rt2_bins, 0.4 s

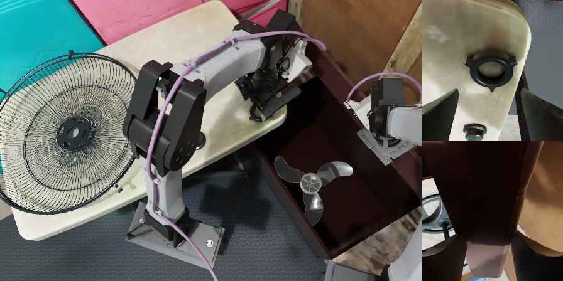R 346 -241 659, 26 -31 -92, 66 -63 40, 49. L 345 118 762, 10 -7 -99, -63 -78 -1, 74. Camera -1 2 1473, 30 26 -92, 30 -94 -17

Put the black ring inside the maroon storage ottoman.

0 128 128 128 128 128 128 130 127 129 108 128 129 128 52
